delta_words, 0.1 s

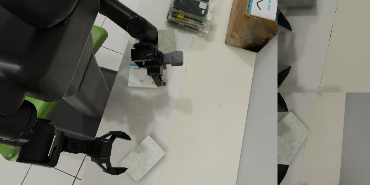R -29 845 10, 81 58 -10, -13 1 -99, 94. L 112 956 352, 38 93 -2, -7 0 -100, 68. Camera 969, 0 96 28, 100 0 0

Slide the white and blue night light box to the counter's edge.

L left 28 down 1 away 2 tipaway 0 close 1
